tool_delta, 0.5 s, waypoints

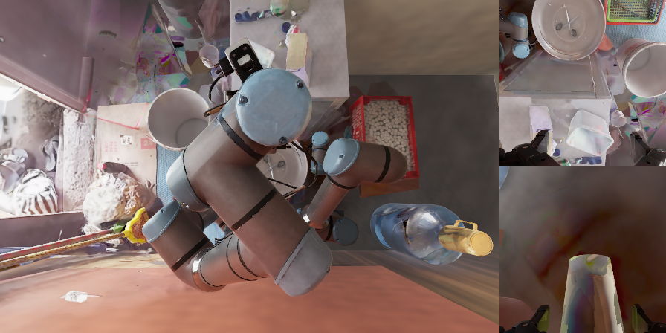R 445 1326 212, 38 90 -22, -92 39 0, 87. L 24 492 231, 0 89 46, -100 -1 1, 88. Camera 1396, 0 99 14, 100 0 0

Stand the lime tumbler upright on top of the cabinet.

R493503533500500500500
